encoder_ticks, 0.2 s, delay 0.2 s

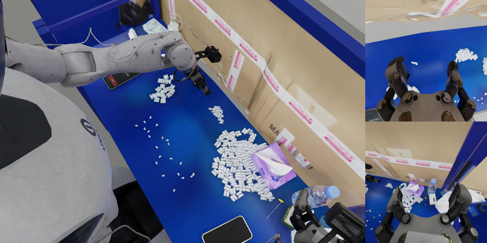R joints -86 -75 121 -127 -48 -25 60, 459 -345 330, 93 25 -26, 26 -97 -1, 120. L joints 50 -71 -61 -66 50 9 -63, 547 210 37, 37 -17 -91, -11 -98 14, 98. Camera 171 -218 855, 24 36 -90, 83 -55 0
1069,1192,3424,602,1500,1760,2734,120,2616,1235,1357,1295,2617,2153,1328,98

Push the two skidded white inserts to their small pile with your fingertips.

1069,1192,3424,602,1500,1760,2734,120,2603,1241,1375,1337,2609,2059,1347,96
